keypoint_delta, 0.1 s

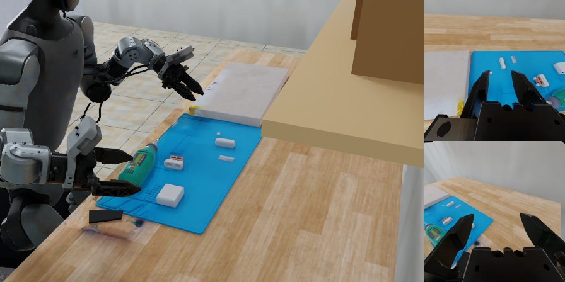R -136 463 669, 92 28 29, 28 6 -96, 82. L -39 532 1124, 75 51 -43, -46 -6 -88, 38. Camera 648, 0 51 86, 100 0 0

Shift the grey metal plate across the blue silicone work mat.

L532521447494513506495509506
